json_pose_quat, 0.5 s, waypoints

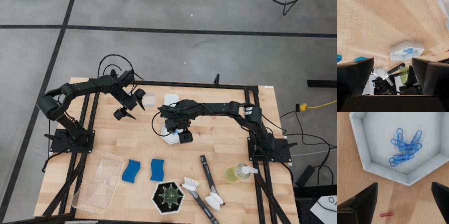R 77 -55 67, -1 -1 -100, 98 21 -1, 57. L 137 169 99, -37 -61 -70, 75 -64 16, 59. Camera -253 18 1052, 39 0 -92, 5 -100 2
{"right": {"position": [0.077, -0.055, 0.067], "rotation": [0.000, -0.627, -0.779, 0.006], "gripper": 0.057}, "left": {"position": [0.137, 0.169, 0.099], "rotation": [0.224, 0.850, 0.361, -0.313], "gripper": 0.059}}

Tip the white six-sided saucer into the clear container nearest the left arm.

{"right": {"position": [0.112, -0.172, 0.100], "rotation": [0.001, -0.672, -0.741, 0.005], "gripper": 0.060}, "left": {"position": [0.047, 0.056, 0.085], "rotation": [0.226, 0.850, 0.361, -0.311], "gripper": 0.060}}
